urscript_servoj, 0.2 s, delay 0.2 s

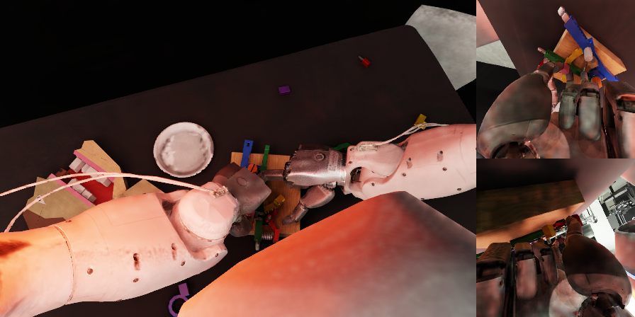R joints 85 -44 -44 93 -82 -41 16, 345 -81 55, -11 63 -77, -92 -35 -15, 78, tips -66 -47 199, -64 -141 200, -28 -77 96, -8 -81 89, 9 -88 81. L joints 112 -22 -49 111 -86 -8 -20, 333 -25 88, -5 -3 -100, 78 -63 -2, 12, tips -49 83 191, -48 104 192, -29 79 95, -10 81 92, 9 87 82. Camera 186 62 801, 34 -14 -93, -37 -93 0
servoj([1.4792, -0.7695, -0.7597, 1.6202, -1.4272, -0.7221, 0.2745]) # right
rq_move(43) # right
set_thumb([-0.066, -0.047, 0.199]) # right
set_index([-0.064, -0.141, 0.200]) # right
set_middle([-0.028, -0.077, 0.096]) # right
set_ring([-0.008, -0.081, 0.089]) # right
set_little([0.009, -0.088, 0.081]) # right
servoj([1.9536, -0.3778, -0.8577, 1.9298, -1.4950, -0.1313, -0.3449]) # left
rq_move(225) # left
set_thumb([-0.049, 0.083, 0.191]) # left
set_index([-0.048, 0.104, 0.192]) # left
set_middle([-0.029, 0.079, 0.095]) # left
set_ring([-0.010, 0.081, 0.092]) # left
set_little([0.009, 0.087, 0.082]) # left

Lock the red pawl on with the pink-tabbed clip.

servoj([1.4797, -0.7695, -0.7617, 1.6212, -1.4276, -0.7234, 0.2719]) # right
rq_move(37) # right
set_thumb([-0.066, -0.048, 0.199]) # right
set_index([-0.064, -0.140, 0.200]) # right
servoj([1.9067, -0.3491, -0.8628, 1.8889, -1.4994, -0.1432, -0.3691]) # left
rq_move(255) # left
set_index([-0.048, 0.103, 0.192]) # left
